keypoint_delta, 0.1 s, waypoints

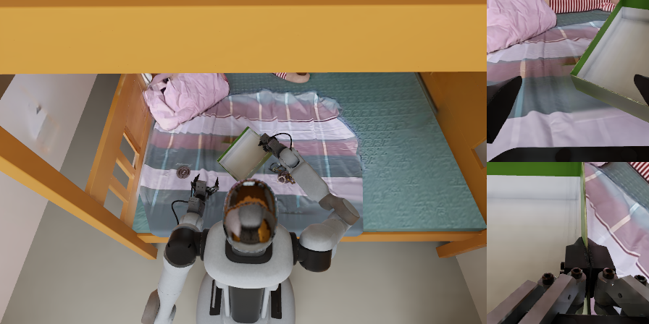R 99 1243 883, -40 52 76, 67 -40 63, 2. L -183 1224 632, 18 25 95, 98 0 -19, 98. Camera 1446, 0 86 50, 100 0 0

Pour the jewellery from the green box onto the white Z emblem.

R465569475508503501508515492
